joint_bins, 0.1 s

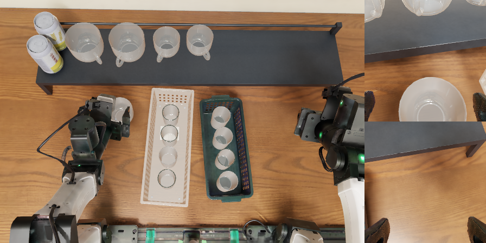R joints -7 60 55 -44 0 0, 294 -295 219, 62 -10 -78, -15 -99 0, 70. L joints 1 76 19 31 11 7, 352 231 110, 88 -16 -45, -19 -98 -2, 89. Camera 45 52 928, 31 -2 -95, 0 -100 3

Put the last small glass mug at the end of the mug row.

128 128 128 128 128 128 193 129 129 127 129 130 128 245
